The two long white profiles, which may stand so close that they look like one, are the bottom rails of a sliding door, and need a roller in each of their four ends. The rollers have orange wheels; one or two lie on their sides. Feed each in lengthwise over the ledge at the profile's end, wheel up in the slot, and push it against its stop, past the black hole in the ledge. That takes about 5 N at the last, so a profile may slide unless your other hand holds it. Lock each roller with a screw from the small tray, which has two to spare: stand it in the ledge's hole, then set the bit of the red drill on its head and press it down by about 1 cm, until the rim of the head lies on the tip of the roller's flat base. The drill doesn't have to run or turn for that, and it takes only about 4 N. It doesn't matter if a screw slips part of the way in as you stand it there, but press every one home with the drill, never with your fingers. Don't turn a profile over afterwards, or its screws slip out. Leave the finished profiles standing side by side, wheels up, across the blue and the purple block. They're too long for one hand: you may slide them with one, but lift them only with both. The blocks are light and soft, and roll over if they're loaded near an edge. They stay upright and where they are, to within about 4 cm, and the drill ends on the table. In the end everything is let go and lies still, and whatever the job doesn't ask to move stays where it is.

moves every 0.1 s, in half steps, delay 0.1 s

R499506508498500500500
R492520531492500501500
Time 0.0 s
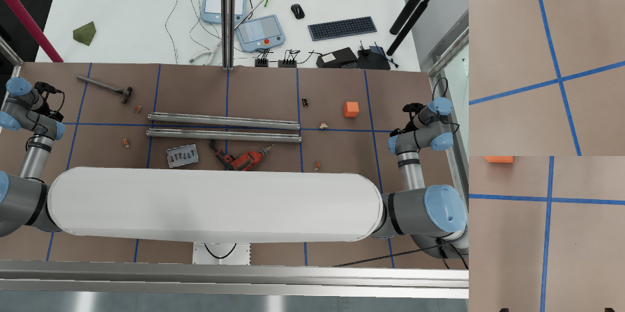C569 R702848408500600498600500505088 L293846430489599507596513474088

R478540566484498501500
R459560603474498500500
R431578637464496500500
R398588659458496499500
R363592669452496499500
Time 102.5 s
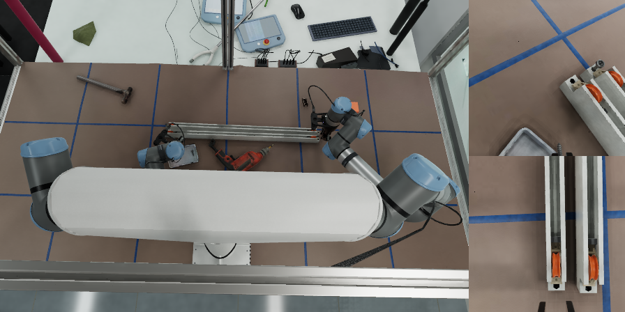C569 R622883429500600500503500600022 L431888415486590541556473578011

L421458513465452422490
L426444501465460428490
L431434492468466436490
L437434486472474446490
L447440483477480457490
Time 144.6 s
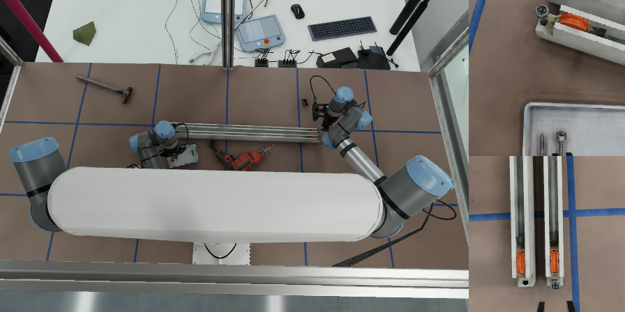C569 R624880440500600500504500600023 L433892402499600500596501529011

L504518498
L504516498
L504514500
L502514500
L502512500
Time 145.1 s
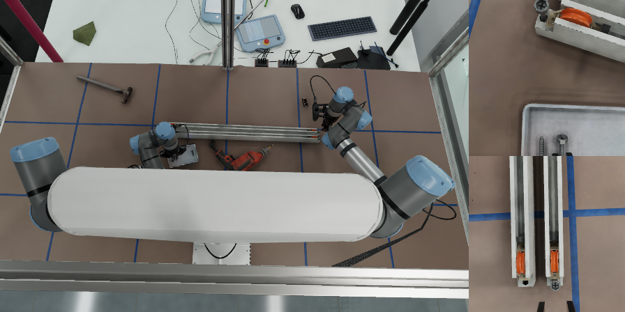C569 R624880440500600500504500600023 L433894402499600500596501529011

L502512500
L504510498
L504508498
L504508498
L504510498
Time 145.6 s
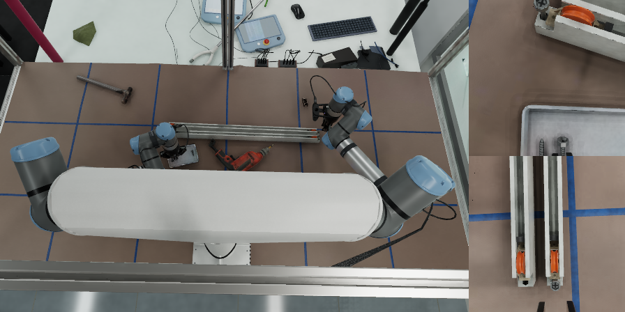C569 R624880440500600500504500600023 L433896402499600500596501529011

L504510500
L504510500
L504510500
L504510500
L502510498
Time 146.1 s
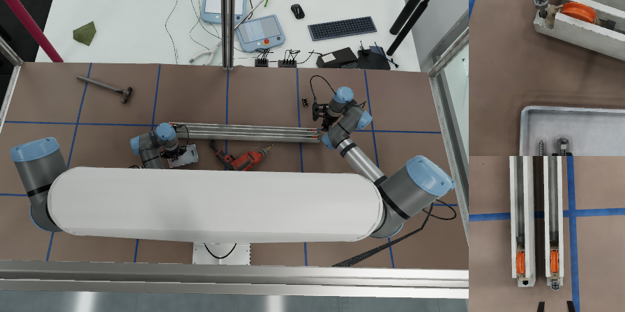C569 R624880440500600500504500600023 L433897402499600500596501529011

L502508498
L502506498
L502504498
L502504498
hold
hold
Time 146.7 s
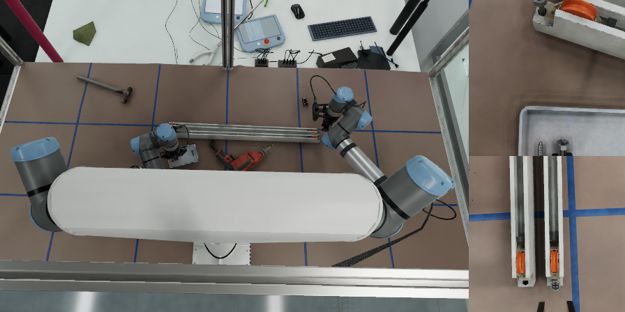C569 R624880440500600500504500600023 L433898402500600500596500529011

hold
hold
hold
hold
L500498502500500500490
L500498502500500500490
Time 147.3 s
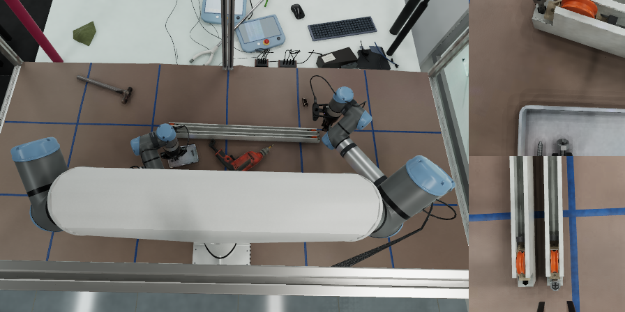C569 R624880440500600500504500600023 L433898402500600500596500529011

L500498502500500500490
hold
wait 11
L502462500
L502390500
L500352500
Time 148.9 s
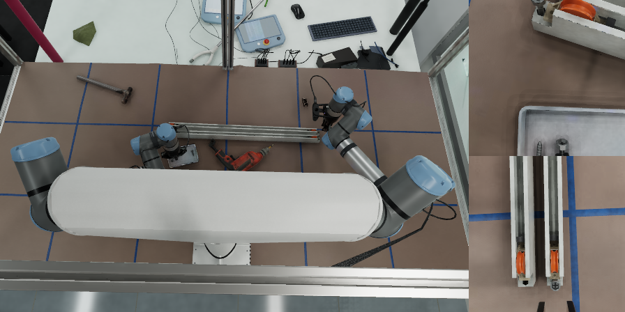C569 R624880440500600500504500600023 L433895402500600500596500529004

L498370498
L496406498
L496446498
L498474498
L498488500
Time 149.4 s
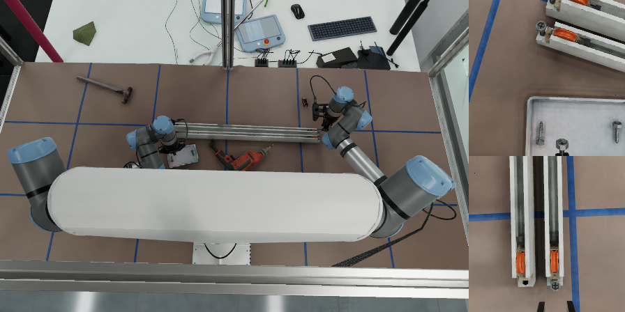C569 R624880440500600500504500600023 L433880402500600500596500529004

L498494500
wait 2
L508502503502504498497
L533510516506514496497
L572520533515532489497
L622530554525550484497
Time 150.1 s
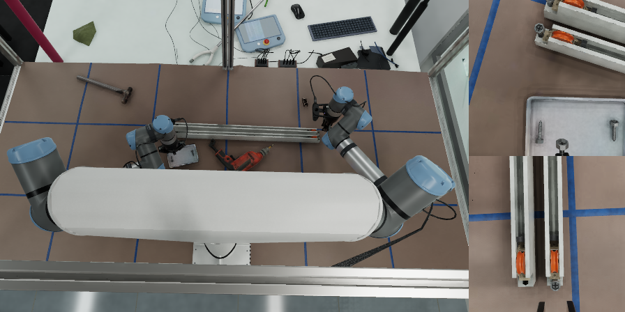C569 R624880440500600500504500600023 L434879403500600501596499527004

L673536569537570480497
L722536580546584475497
L764528581556594470497
L714518560547574477497
L736506553552576475497
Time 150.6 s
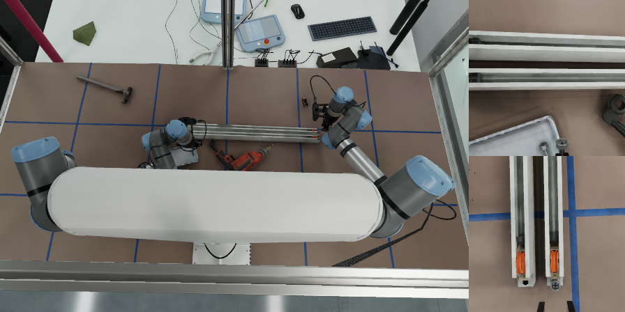C569 R624880440500600500504500600023 L464884415517597519598486485004

L751492544560576474497
L702490531549560479497
L724476526557564478497
L731462515561562476497
L743448506567562476497
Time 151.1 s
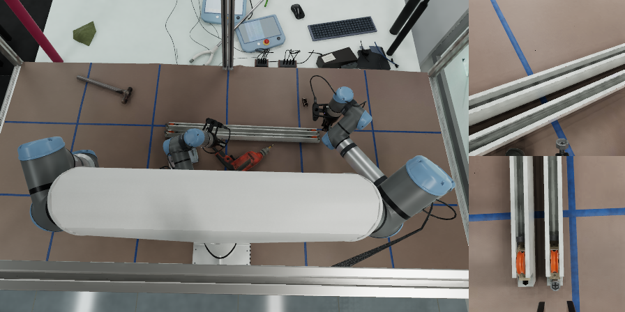C569 R624880440500600500504500600023 L494883420536587534586484451004

L740438496569558476497
L716434488563548476497
L677438485555538480497
L631450485541526485497
L583466489527516490497
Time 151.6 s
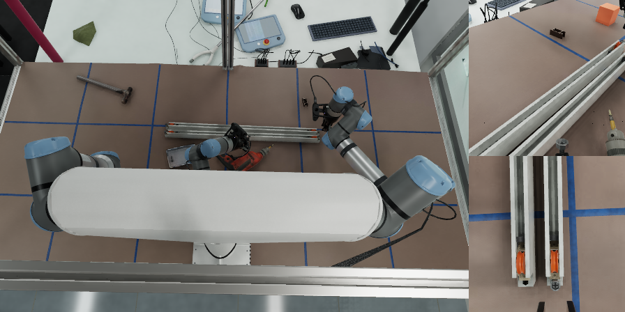C569 R624880440500600500504500600023 L527875421557568546567495426004

L550480491516510495497
L526490494508504497497
L514496495
L508498495
L506500496
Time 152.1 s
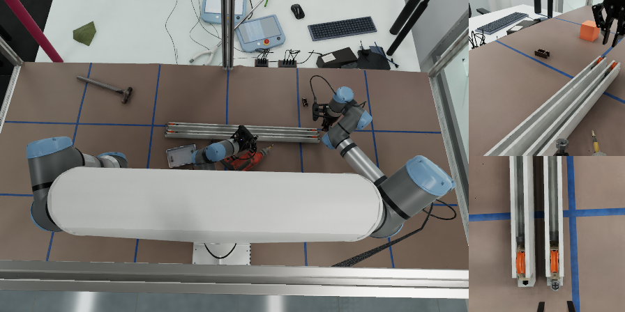C569 R624880440500600500504500600023 L534872420561562549563500422004

L504500496
L504500498
L504500498
L504500498
L504500498
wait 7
R462498498498492506500
R361488495491468523500
R228470479483438545500
R246470480485442541500
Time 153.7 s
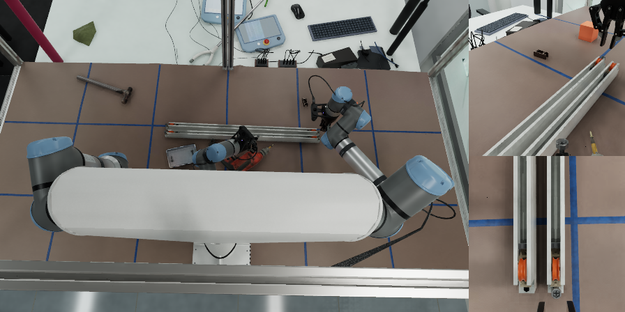C569 R618879440496600499499501600023 L535872419561562549563500422004

R298476481486454533500
R235452457483438545500
R295460463486452537500
R211430432483430553500
R274442444487444543500
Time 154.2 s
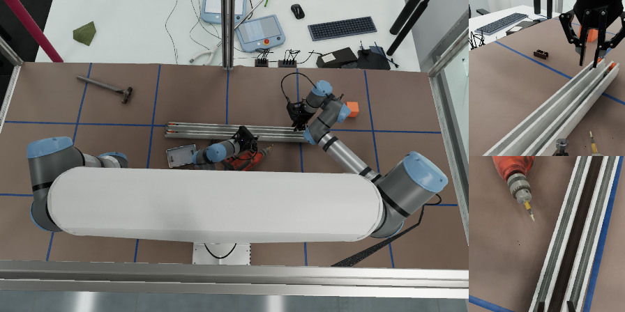C569 R577873435475596485466506594023 L535872419561562549563500422004

R243422424485436551500
R310438440488452539500
R332440441490458535500
R387458459493472522500
R428472473497482514500
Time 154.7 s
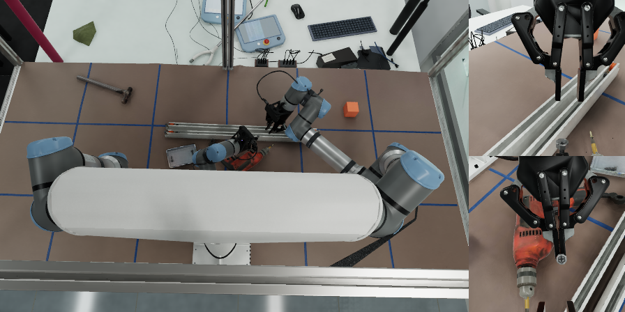C569 R546863426461587471441501581023 L535872419561562549563500422004

R461484484499490508500
R481494491498494504500
R490498497
R494500498
R498500498
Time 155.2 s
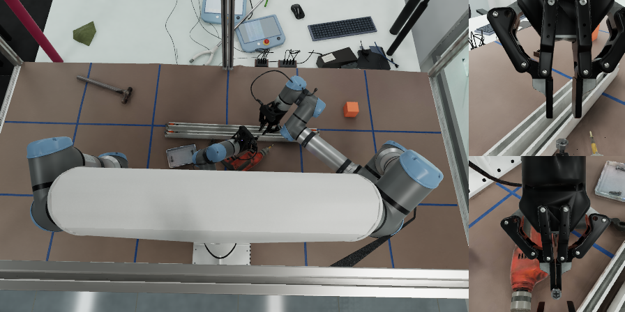C569 R541861424460586468438500578023 L535872419561562549563500422004

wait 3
R496506498
R494510496
R492514495
R492516497
R492518497
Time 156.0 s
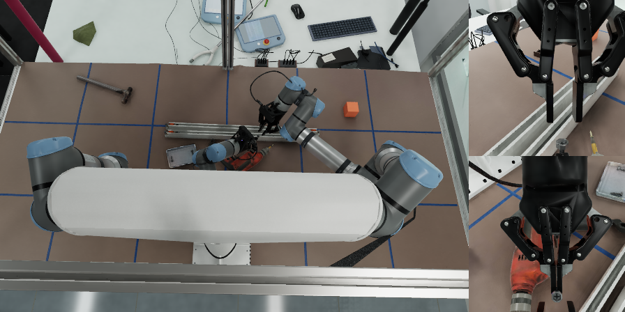C569 R540862423460586468438500578023 L535872419561562549563500422004

R492516497
R492516497
R494514496
R494514498
R494512498
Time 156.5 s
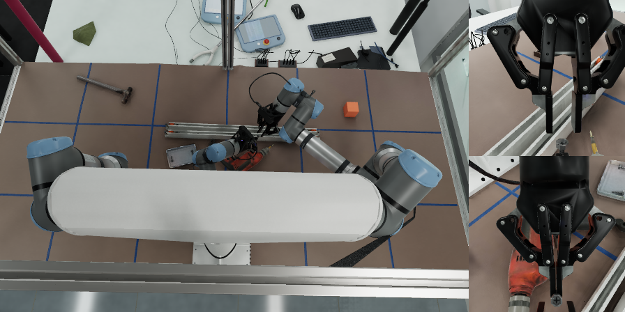C569 R539864423460586468438500578023 L535872419561562549563500422004

R496510498
R496510498
R496508498
R496508498
R496508498
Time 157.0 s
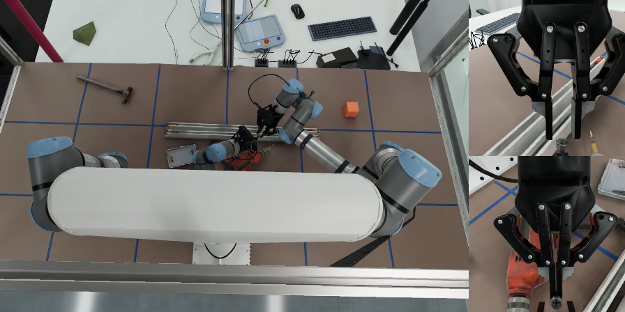C569 R539866422460586468438500578023 L535872419561562549563500422004

R496508498
R496508500
R496508500
R496508500
R496508498
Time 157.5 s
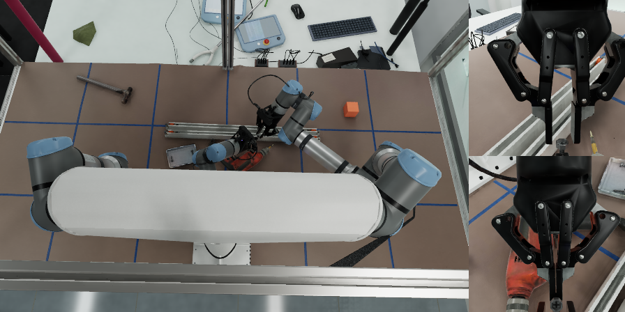C569 R538867422460586468438500578023 L535872419561562549563500422004

R496508498
R496508498
R498506500
R498504500
hold
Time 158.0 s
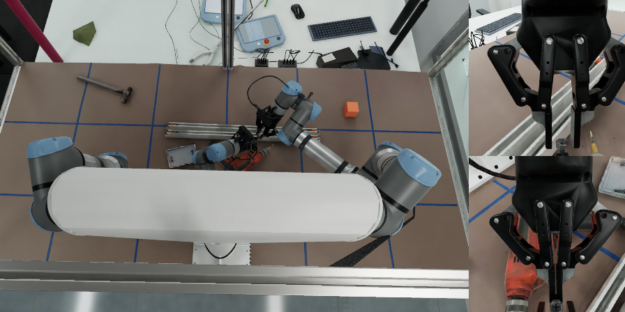C569 R538868422460586468438500578023 L535872419561562549563500422004

hold
hold
R500502502500500500476
R500500502500500500476
R500500502500500500476
hold
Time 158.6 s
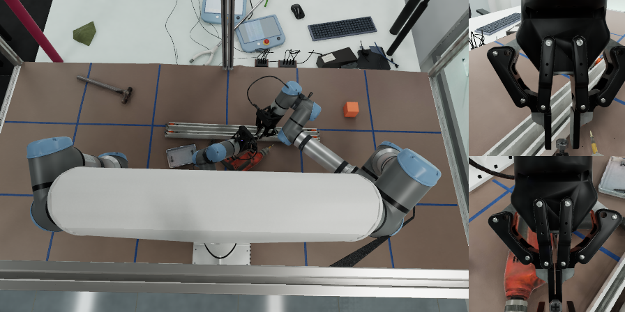C569 R538868422460586468438500578019 L535872419561562549563500422004

R500500500500500500485
R500500500500500500488
R500500500500500500488
R500500500500500500488
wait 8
L500500500500500500517
L500500500500500500517
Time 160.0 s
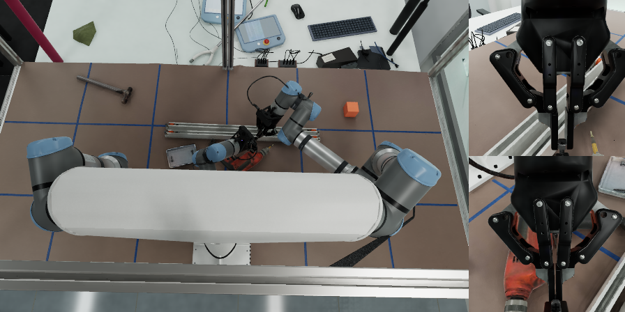C569 R538868422460586468438500578011 L535872420561562549563500422004

L500500500500500500517
L500500500500500500517
hold
hold
hold
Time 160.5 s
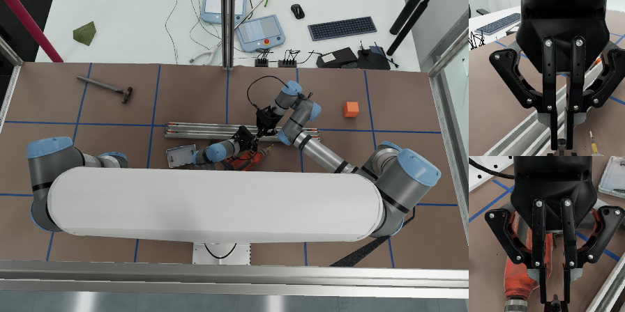C569 R538868422460586468438500578011 L535872419561562549563500422021

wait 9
R537508512504510494490
R635526537508532475490
R771542563517562451490
R756538558515558455490
R705528543512546463490
R781522538515562453490
R720512526512548463490
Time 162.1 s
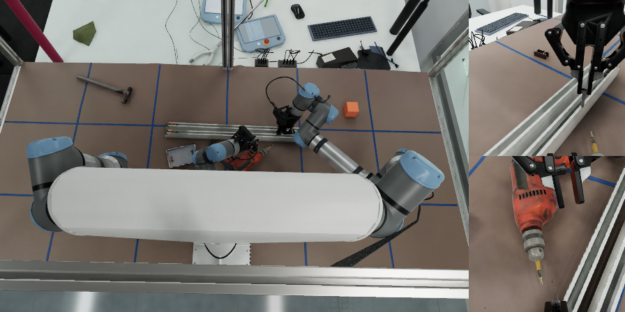C569 R566873429470594481457505590011 L535872420561562549563500422021

R818504518517570449490
R753500510513556459490
R794490495517564453490
R720488490514548465490
R695484485512542469490
